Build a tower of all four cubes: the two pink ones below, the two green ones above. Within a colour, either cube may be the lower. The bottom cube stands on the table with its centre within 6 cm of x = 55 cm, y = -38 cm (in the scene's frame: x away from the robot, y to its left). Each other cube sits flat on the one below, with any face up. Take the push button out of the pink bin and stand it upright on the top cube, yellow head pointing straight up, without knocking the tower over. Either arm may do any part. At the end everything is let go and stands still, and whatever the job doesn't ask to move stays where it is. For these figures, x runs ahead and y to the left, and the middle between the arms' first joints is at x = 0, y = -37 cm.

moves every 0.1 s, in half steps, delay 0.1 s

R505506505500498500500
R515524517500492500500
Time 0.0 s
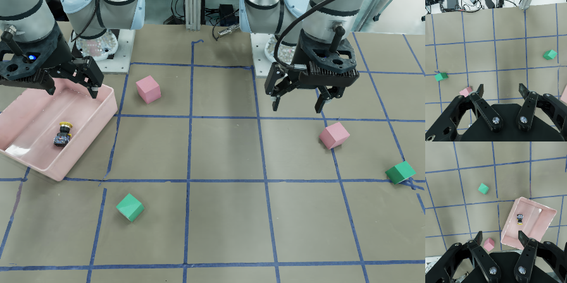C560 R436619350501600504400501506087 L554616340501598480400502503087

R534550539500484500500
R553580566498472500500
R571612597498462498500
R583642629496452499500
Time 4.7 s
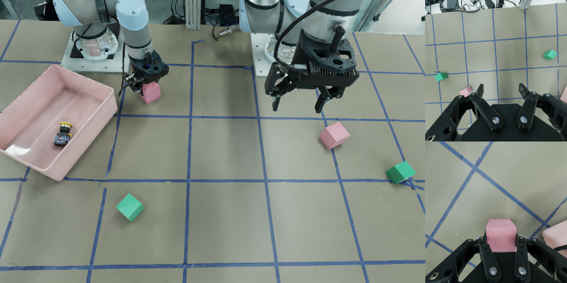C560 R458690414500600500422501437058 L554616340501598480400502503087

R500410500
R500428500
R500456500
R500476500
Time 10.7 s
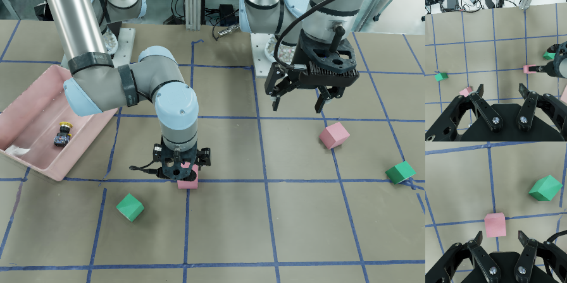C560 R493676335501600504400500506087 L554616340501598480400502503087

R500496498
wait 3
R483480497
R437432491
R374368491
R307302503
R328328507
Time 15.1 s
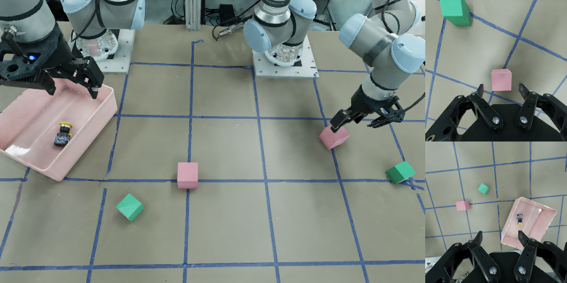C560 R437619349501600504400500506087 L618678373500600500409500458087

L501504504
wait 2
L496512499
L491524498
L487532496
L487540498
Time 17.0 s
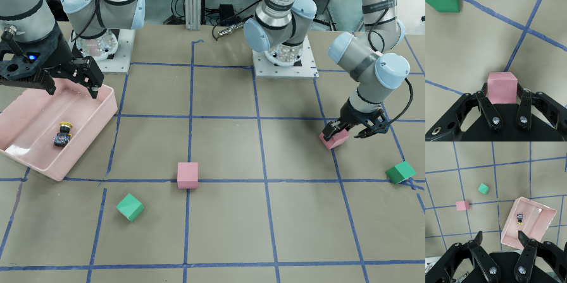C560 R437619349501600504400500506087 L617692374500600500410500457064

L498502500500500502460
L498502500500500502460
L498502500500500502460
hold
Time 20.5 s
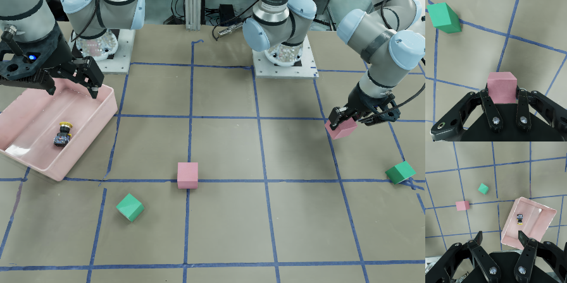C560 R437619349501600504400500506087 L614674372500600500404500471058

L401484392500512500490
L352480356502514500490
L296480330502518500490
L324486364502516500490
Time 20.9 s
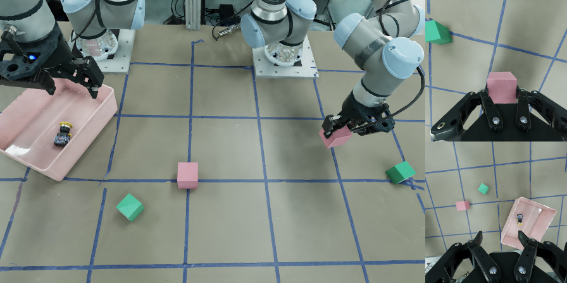C560 R437619349501600504400500506087 L604672361500600500403500474058

L279488360502518500490
L231492364500518500490
L275496395500514500490
L226500402500516500490
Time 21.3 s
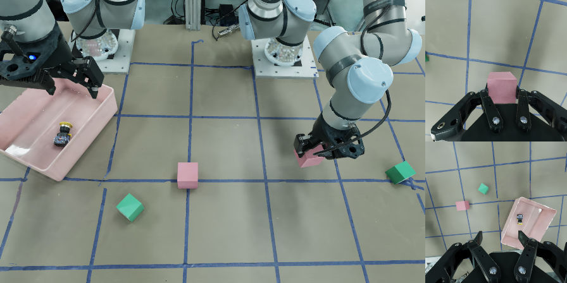C560 R437619349501600504400500506087 L583670345500600500402500481058

L293502436500512500490
L242506444502516500490
L302508465502512500490
L253512474502514500490
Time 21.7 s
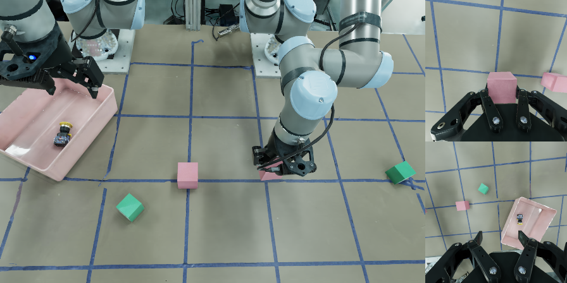C560 R437619349501600504400500506087 L550669333500600500401500488058

L224516492500514500490
L274514499500512500490
L266516512500512500490
L289516523500510500490
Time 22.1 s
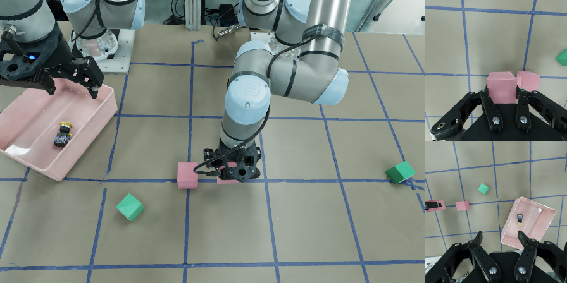C560 R437619349501600504400500506087 L521670330500600500400500493058

L326516526502508500490
L376514521502506498490
L424510516
L461508509
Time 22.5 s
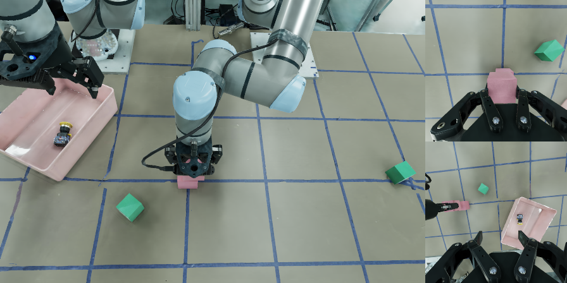C560 R437619349501600504400500506087 L499671333499600500400499497058

L481506506
L492506503
L496506503
L498506502
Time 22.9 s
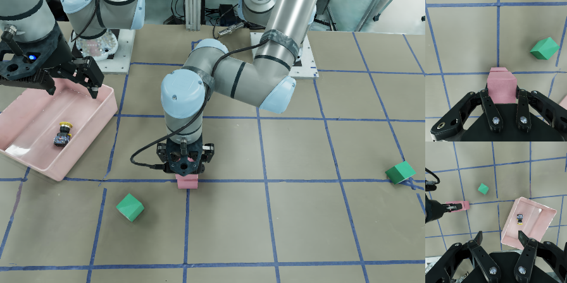C560 R437619349501600504400500506087 L496672333500600500400500498058

L498506502
L500506500
L500506500
L500506500
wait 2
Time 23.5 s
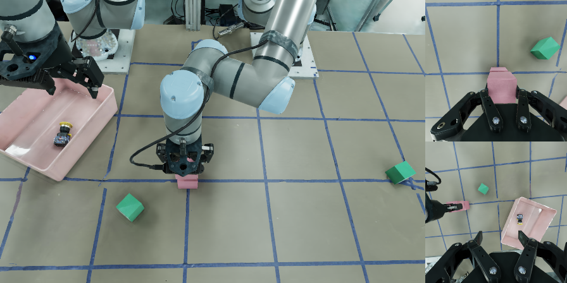C560 R437619349501600504400500506087 L496672333500600500400500498058

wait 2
L502512500
L504524501
L506528501
L506528501
L506524501
L504518501
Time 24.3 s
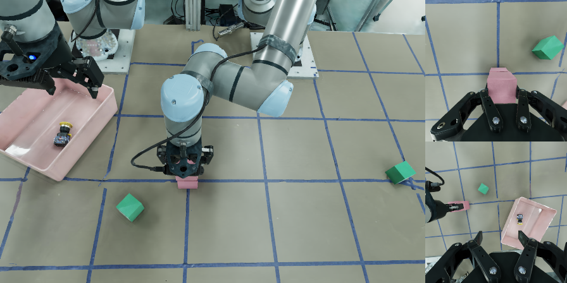C560 R437619349501600504400500506087 L496675334500600500400500498058

L504514501
L502508502500500500516
L502506500500500500516
L502502500500500500516
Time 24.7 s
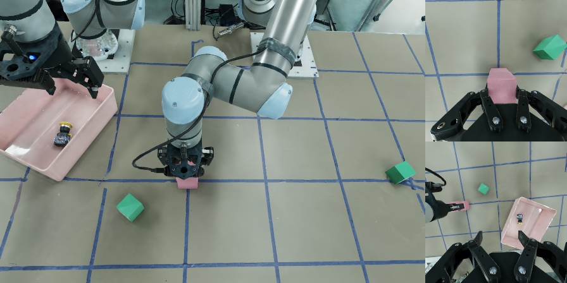C560 R437619349501600504400500506087 L496677334500600500400500498058

L502500500500500500516
L502472502500500500525
L502444502500500500513
L514414501500484500513
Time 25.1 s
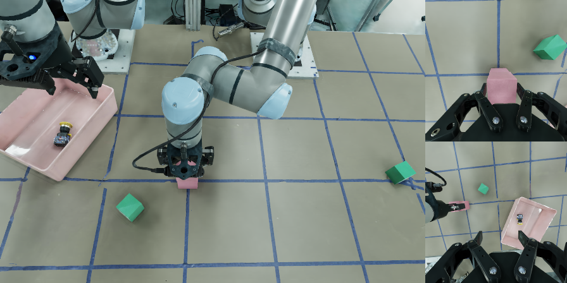C560 R437619349501600504400500506087 L496677334500600500400500498074

L524388500498466502513
L524406500498468502500
L520432498498474502500
L512458500500484500500
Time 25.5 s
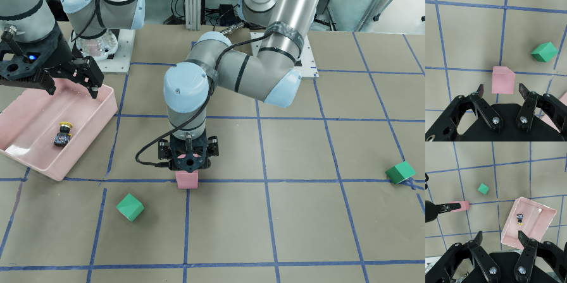C560 R437619349501600504400500506087 L498666334500600500401500489087

L506474499500492500500
L504484499
L502488500
L502490498
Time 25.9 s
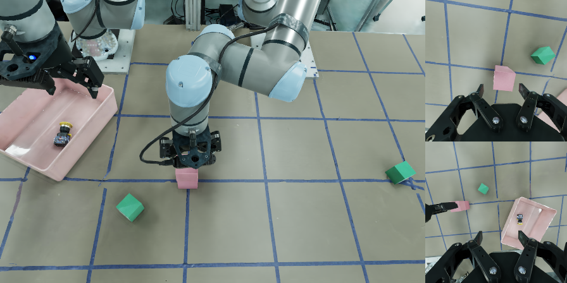C560 R437619349501600504400500506087 L499663334500600501401500484087

L502492498
L502492498
L502492500
L502494500
L502494500
L502494500
L502494500
L502494500
L502494500
L502494500
hold
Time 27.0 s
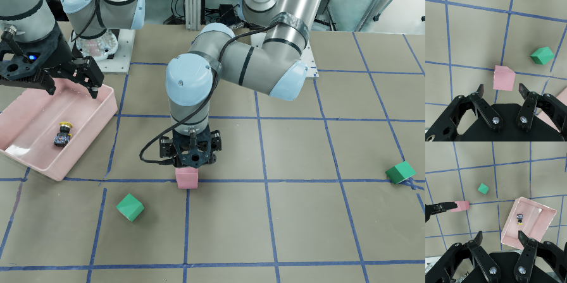C560 R437619349501600504400500506087 L499662334500600500401500483087

hold
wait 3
L511504494
L544508476500498500500
L595516452500496500500
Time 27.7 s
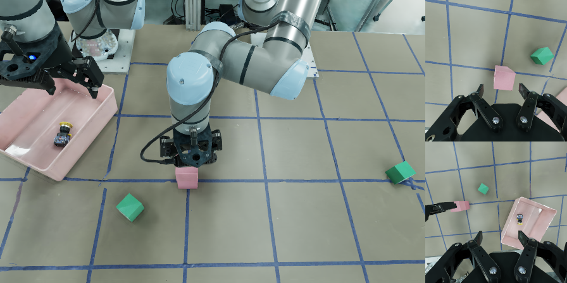C560 R437619349501600504400500506087 L500662334500600500401500483087

L657524426500492500500
L725532406500490500500
L693526422500492500500
L741532419500490500500
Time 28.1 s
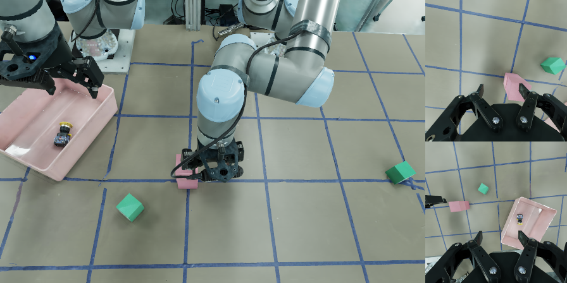C560 R437619349501600504400500506087 L516664326500600500402500481087

L791536424500488500500
L742530443500490500500
L794536452500488500500
L721528472500492500500
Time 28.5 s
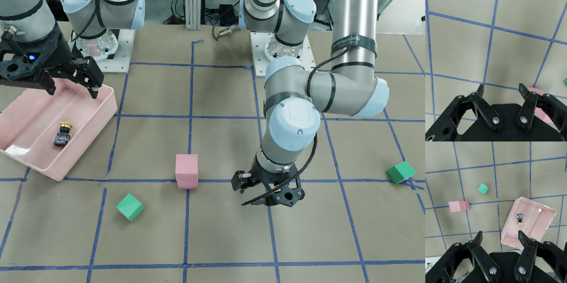C560 R437619349501600504400500506087 L546668316500600500403500476087

L776534484500490502500
L710526492500492502500
L770532509500490502500
L708524513498492500500
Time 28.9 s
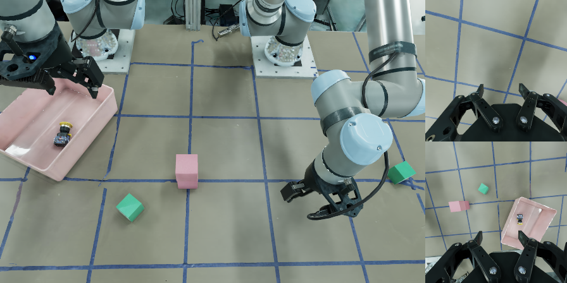C560 R437619349501600504400500506087 L576672314500600501404500472087

L764532533498490500500
L703524530498492500500
L750530556500490500500
L781534580500488500500
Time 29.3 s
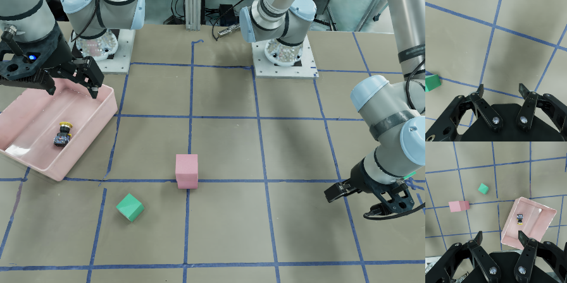C560 R437619349501600504400500506087 L605675316500600500405500469087

L729528572500490500500
L743530594500490500500
L735528605500490500500
L681522587500492500500
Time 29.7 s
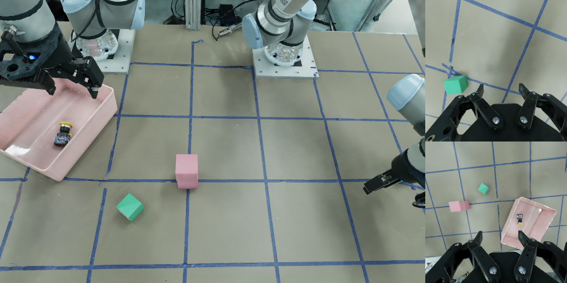C560 R437619349501600504400500506087 L635679325500600500407500464087

L672522592500492500500
L644518585498494500500
L615514570
L578510551
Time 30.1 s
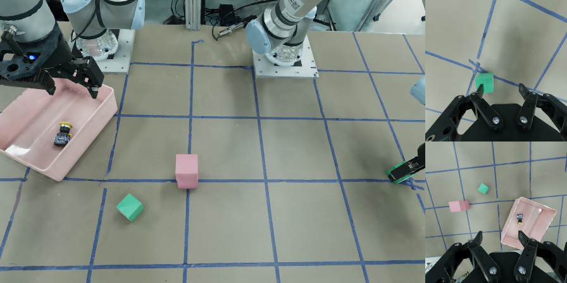C560 R437619349501600504400500506087 L657681336500600500408500461087

L546506530
L525504516
L512502508
L505502503
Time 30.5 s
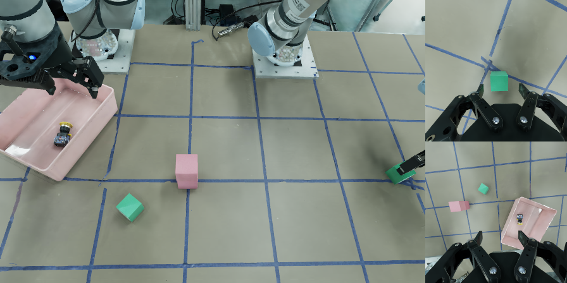C560 R437619349501600504400500506087 L664682341500600500408500461087

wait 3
L500512500
L500524500
L500536502500498500500
L498546502
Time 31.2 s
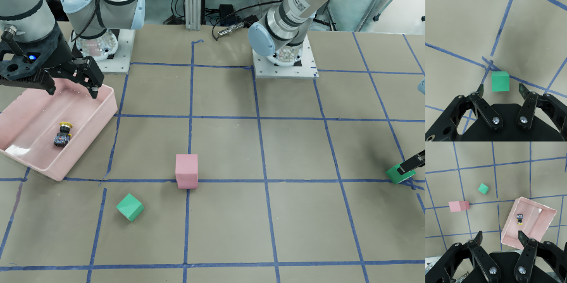C560 R437619349501600504400500506087 L664683341500600499408500461087

L499552504
L499554504
L499548504
L499542504
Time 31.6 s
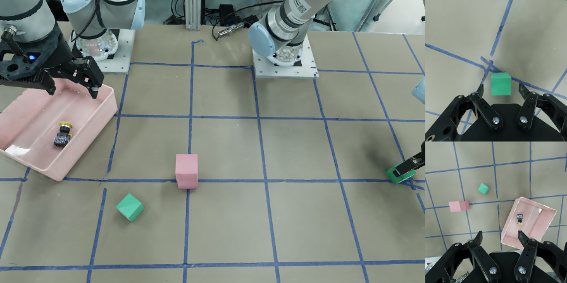C560 R437619349501600504400500506087 L664688341500600499408500460087

L498536502
L498528502502498500460
L498520502502498500460
L498514500502498500460
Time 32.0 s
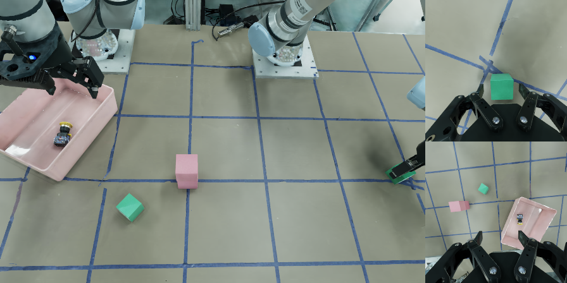C560 R437619349501600504400500506087 L664692342500600499408500460087

L498510500
L498508500502500502460
L498506500500500502460
L498506500500500502460
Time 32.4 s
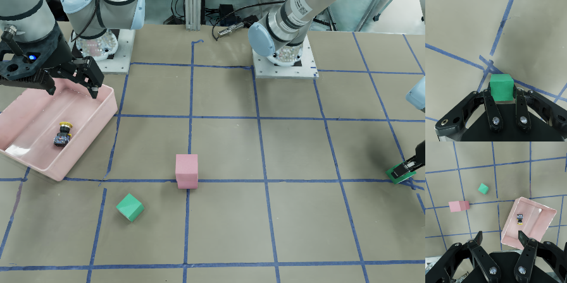C560 R437619349501600504400500506087 L665693342500600500409500459048

L498506500500500502460
L498506500500500502460
L498506500
L498504500
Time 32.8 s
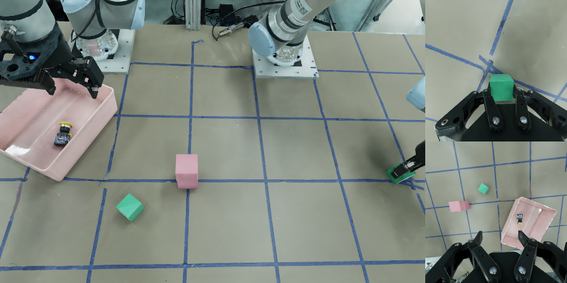C560 R437619349501600504400500506087 L664693342500600499409500459048

L498504500
L498504500
L498458500
L498412500
L488368500502518500490
L481330497500534498490
L481360497500532498490
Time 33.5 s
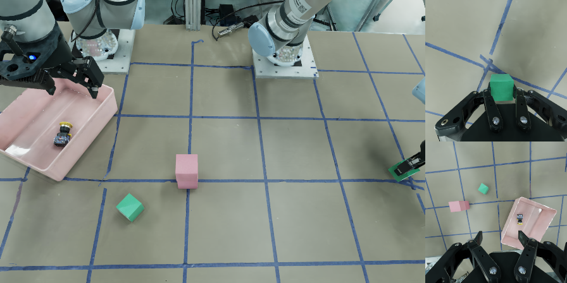C560 R437619349501600504400500506087 L664685342499600500408499461048

L473354497500542498490
L467348498500550498490
L463332497500552498490
L469364498500542498490
